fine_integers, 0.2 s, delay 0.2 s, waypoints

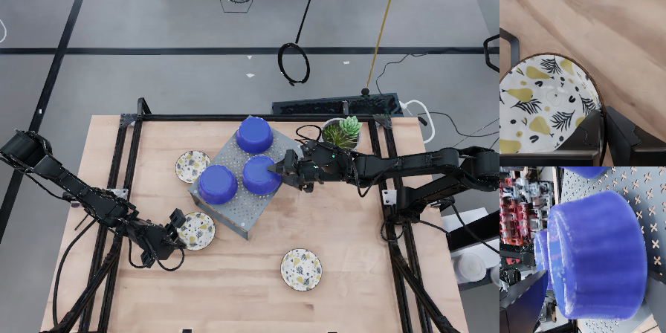R 71 -61 178, 15 88 -44, -5 -44 -90, 66. L -107 213 52, -12 -65 -75, -70 60 -40, 4. Camera -300 -5 1033, 42 2 -91, 1 -100 -1
7142,-6137,17789,-20272,1482,-1208,6577,-10665,21284,5179,9462,-24653,8417,376

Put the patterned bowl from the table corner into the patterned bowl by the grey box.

6211,-11150,17789,-20330,1503,-1220,6623,-9706,24297,11179,9542,-24624,8422,0
